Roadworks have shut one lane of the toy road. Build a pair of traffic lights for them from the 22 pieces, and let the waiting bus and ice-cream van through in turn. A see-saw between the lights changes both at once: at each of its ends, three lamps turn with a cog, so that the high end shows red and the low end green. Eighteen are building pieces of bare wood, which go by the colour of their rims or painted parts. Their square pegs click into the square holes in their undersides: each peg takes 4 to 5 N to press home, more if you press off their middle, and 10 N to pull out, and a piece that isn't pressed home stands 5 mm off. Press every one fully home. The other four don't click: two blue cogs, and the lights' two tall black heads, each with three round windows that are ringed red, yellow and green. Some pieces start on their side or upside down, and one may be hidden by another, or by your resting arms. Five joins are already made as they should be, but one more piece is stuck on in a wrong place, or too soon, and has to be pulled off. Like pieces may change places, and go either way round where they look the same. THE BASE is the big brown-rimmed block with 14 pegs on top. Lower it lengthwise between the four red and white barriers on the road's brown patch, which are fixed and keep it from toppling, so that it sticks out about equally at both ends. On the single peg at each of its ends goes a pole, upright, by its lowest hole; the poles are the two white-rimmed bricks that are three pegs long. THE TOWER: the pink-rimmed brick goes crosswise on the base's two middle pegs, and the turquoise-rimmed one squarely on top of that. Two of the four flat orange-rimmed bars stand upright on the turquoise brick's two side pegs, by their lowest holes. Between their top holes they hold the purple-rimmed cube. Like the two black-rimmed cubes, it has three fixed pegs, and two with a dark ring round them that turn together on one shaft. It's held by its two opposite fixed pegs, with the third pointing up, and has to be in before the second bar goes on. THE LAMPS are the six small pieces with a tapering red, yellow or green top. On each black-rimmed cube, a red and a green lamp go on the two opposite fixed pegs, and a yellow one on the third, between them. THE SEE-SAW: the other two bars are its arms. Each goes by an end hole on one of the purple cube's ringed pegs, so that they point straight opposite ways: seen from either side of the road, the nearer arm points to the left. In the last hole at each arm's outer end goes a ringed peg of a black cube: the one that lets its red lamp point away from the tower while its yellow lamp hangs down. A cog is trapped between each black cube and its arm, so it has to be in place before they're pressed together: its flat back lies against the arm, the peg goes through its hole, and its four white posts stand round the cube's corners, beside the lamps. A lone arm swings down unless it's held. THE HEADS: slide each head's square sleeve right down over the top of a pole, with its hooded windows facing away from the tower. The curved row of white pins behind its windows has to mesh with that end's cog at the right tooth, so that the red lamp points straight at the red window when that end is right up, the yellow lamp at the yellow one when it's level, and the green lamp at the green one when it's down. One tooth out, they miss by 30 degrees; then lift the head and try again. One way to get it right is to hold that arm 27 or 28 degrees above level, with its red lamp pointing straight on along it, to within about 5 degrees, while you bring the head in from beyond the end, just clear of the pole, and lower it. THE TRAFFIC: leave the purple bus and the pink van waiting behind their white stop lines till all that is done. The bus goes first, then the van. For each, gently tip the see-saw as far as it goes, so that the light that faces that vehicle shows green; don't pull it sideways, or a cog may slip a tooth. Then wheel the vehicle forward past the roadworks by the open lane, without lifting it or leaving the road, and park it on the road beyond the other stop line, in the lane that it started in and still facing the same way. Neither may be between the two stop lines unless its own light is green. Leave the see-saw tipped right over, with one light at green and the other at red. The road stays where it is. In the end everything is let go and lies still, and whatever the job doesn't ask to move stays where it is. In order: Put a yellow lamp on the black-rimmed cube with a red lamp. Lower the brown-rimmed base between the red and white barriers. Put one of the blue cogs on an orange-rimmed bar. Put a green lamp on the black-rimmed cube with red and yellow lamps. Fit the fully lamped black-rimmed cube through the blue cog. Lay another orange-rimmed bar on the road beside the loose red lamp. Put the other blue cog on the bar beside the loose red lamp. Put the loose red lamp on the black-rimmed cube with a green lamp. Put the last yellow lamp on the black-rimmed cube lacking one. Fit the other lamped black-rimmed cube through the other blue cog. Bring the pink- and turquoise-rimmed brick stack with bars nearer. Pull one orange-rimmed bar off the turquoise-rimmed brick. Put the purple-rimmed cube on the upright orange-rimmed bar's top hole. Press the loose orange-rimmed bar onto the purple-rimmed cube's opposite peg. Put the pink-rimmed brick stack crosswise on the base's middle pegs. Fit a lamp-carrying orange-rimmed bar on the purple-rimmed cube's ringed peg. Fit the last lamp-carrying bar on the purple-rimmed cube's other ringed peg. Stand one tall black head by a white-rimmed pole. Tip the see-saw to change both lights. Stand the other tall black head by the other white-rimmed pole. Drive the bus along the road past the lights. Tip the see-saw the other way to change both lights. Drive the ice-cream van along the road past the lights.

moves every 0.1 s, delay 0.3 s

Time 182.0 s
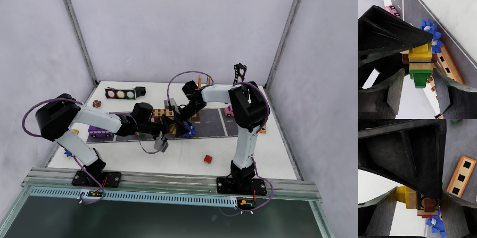C544 R494684421426565484485508599064 L494680425583549525453587486047

L495501497
L491499496
L482494493
L473490490
L464493490500499504540
L459494493501499505540
R501497503500501498490 L451508496500498509529
